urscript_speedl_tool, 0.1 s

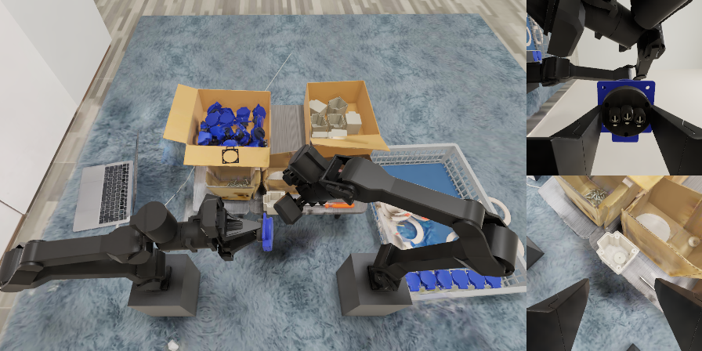R 82 662 372, -36 86 37, 72 1 69, 58. L -16 537 220, 100 -8 4, -8 -100 0, 38. Camera 822, 0 84 55, 100 0 0

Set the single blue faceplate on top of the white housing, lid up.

speedl(in_tool([-0.020, -0.008, -0.067, 0.32, 0.42, -0.47]), a=5) # right
rq_move(46) # right
speedl(in_tool([0.000, 0.000, 0.000, 0.00, 0.00, 0.00]), a=5) # left
rq_move(164) # left
